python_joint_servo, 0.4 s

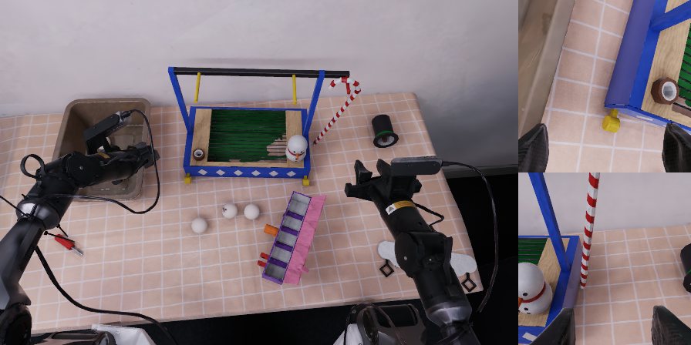R joints 0 49 -30 9 12 -7, 294 -293 241, 88 3 -47, 0 -100 -5, 39. L joints -6 88 -59 -28 35 -7, 380 195 169, 51 -30 -81, 19 -88 44, 64. Camera 4 -29 856, 43 -5 -90, -8 -100 2
right.servo_j([-0.005, 0.854, -0.522, 0.160, 0.214, -0.117])
right.gripper.move(0.039)
left.servo_j([-0.100, 1.529, -1.037, -0.488, 0.610, -0.118])
left.gripper.move(0.064)

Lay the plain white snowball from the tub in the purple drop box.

right.gripper.move(0.040)
left.servo_j([-0.064, 1.674, -1.165, -0.245, 0.605, -0.347])
